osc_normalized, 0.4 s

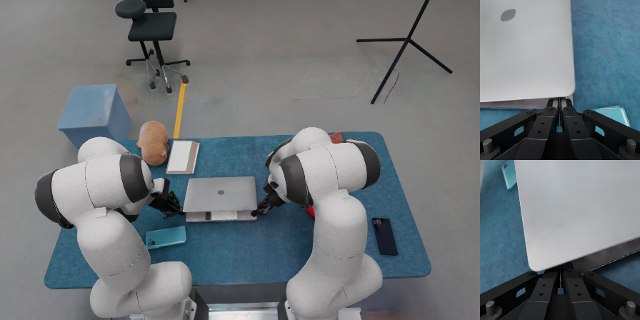R 349 -67 36, -20 69 -70, 83 -26 -50, 1. L 353 239 58, -9 -63 -77, -99 0 12, 1. Camera -157 -23 1164, 57 1 -82, -2 -100 -2

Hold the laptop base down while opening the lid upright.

[0.001, 0.004, -0.026, 0.000, 0.000, 0.000, 1.00, 0.013, -0.012, 0.011, 0.000, 0.016, -0.016, 1.00]
